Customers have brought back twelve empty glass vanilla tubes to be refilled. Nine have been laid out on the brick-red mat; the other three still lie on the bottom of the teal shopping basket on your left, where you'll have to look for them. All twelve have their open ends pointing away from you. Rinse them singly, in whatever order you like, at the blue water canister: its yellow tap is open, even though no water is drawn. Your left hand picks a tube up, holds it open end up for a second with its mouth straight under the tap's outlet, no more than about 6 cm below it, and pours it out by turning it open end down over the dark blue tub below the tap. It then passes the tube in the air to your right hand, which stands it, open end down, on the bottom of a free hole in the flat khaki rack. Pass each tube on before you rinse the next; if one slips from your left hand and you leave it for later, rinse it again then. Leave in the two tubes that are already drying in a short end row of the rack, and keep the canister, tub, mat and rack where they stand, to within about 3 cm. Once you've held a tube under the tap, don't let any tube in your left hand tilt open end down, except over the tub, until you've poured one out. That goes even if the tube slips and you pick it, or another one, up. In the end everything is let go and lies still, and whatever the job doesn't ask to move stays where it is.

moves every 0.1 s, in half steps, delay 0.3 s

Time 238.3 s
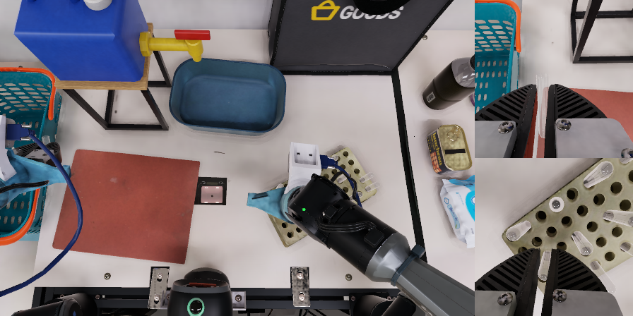C574 R525662273502599517599500490009 L421644298505571570600500493009

L678474531538520456492
L676478532532518457492
L653478546533508465492
L630474560534500473492
L587464590543482486492
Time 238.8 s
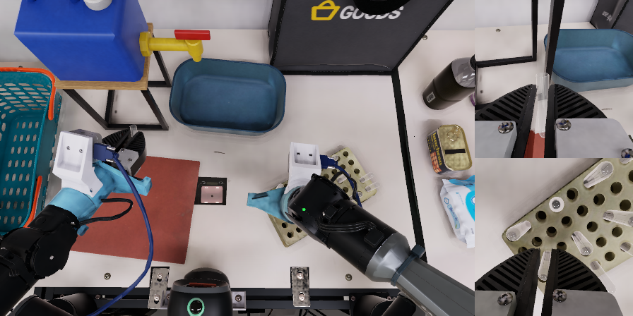C574 R525662273502599517599500490009 L460642303536544582593485467009

L557456611550470495492
L525458614553460505492
L508460608551456511492
L498466581539462508492
L491472557529470505492
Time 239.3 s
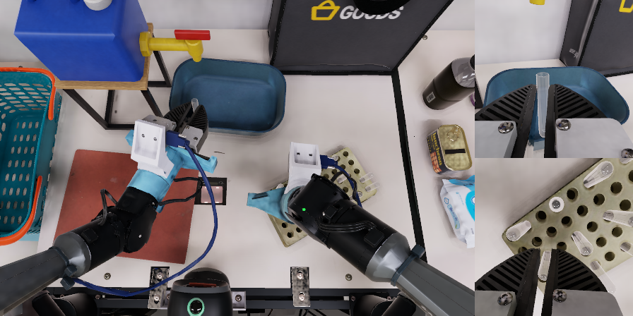C574 R525662273502599517599500490009 L482641320533519593595492468009

L489478529518480498492
L487482513510488495492
L488486505505494493492
L490486503503496494492
L490486503503496494492
